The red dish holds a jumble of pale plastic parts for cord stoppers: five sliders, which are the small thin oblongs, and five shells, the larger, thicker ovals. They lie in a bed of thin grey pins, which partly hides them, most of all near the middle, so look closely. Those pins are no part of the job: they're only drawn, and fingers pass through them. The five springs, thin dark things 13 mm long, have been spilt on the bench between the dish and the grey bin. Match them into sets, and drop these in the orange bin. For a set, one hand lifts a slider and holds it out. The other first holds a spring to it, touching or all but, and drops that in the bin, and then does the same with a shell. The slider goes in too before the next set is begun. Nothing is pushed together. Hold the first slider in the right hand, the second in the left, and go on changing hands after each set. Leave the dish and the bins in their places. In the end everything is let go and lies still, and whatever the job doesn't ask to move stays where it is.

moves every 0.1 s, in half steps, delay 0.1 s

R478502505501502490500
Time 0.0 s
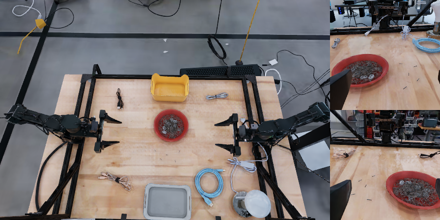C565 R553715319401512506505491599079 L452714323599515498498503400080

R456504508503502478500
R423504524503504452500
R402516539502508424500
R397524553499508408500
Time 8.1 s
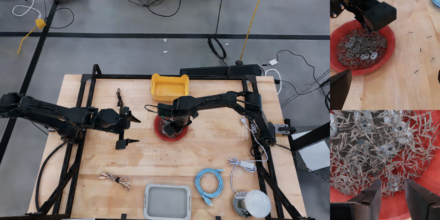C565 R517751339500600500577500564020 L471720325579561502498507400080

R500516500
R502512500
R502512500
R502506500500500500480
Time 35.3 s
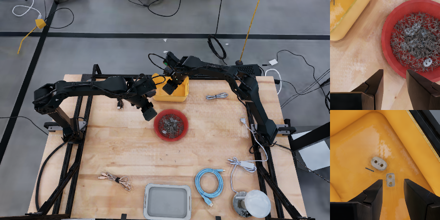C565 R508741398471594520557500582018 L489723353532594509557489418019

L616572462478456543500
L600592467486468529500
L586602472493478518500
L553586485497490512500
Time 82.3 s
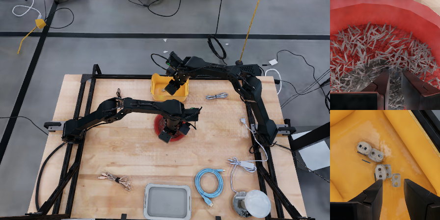C565 R511741398472594520558500582018 L508753338500600500447500415008

L482430501497490476493
L470398504495480450493
R500482494 L456394506490472427493
R499458488500498500500 L450398505488472419493
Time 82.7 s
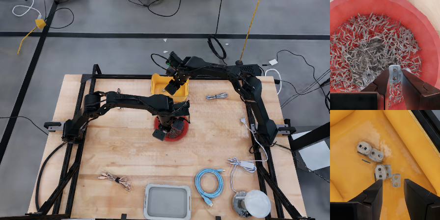C565 R511739397472594519557500582018 L500734338534594497461512409008

R499440442500492500500 L442406507482472415493
R499434402500486500500 L440410507479474413493
R497454368492498506500 L436414507477480411493
R498474358483514509500 L432418506475484411493
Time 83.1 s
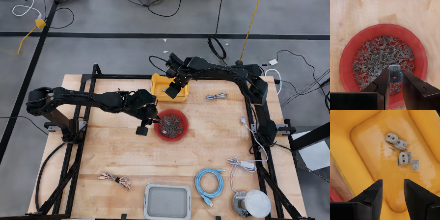C565 R510728377469594516555504584018 L488717339582557496486514402008

R500494354476530505500 L423416508475490413493
R500500352472536503500 L417418508474494415493
R500512354470544494500 L409422507480498423493
R502518356471546486500 L404424505484500431493
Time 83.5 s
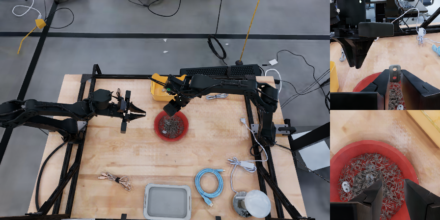C565 R510728351471595508572516568018 L474702341600508496495503400008

R502524356475546481500 L424446504490498457493
R500528356477546477500 L444468503495498478493
R499540360485540475500 L474486503498498492493
R499546362491534476500 L492494502
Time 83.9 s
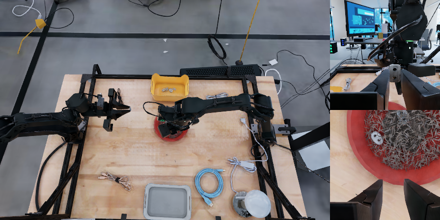C565 R510735319490600501592509537018 L462695342599488497497499400008

R501562372497516480500 L500494498
R500570382499502484500 L500494500
R500566426501494490500 L498496500
R500554462 L498494500
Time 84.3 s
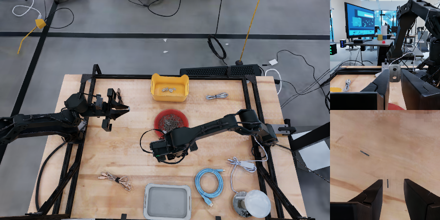C565 R511746300500600501594500535018 L462695341599487497497499400008

R498530492
R500512498
hold
hold
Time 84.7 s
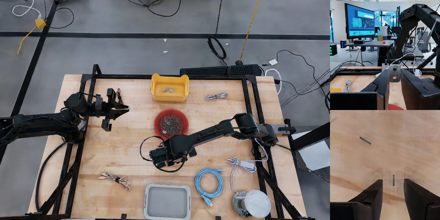C565 R511750299500600501593500536018 L462694341599487497497499400008

hold
hold
R500508498500498500500
R500516496
R502518496
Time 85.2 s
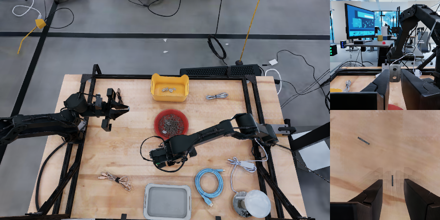C565 R511752299500600501593500536018 L462694341599487497497499400008

R502516498
R500512500
R500510500
R500506500500500500482
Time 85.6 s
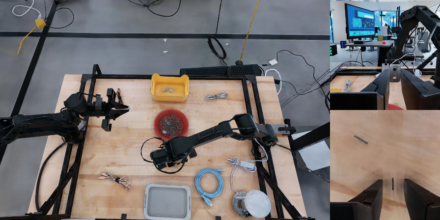C565 R511754298500600501593500536018 L462694341599487497497499400008

R500504500500500500482
R502506500500500498492
R504506500
R502504500
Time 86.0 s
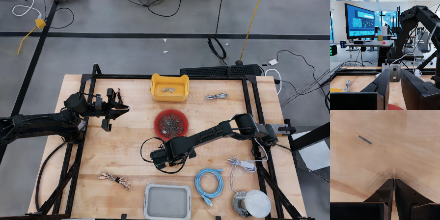C565 R510754298498600501593501536001 L462694341599487497497499400008

R504504500
R502484502500496502500
R500464506500494504500
R489440515497486512500
R479422525497478522500
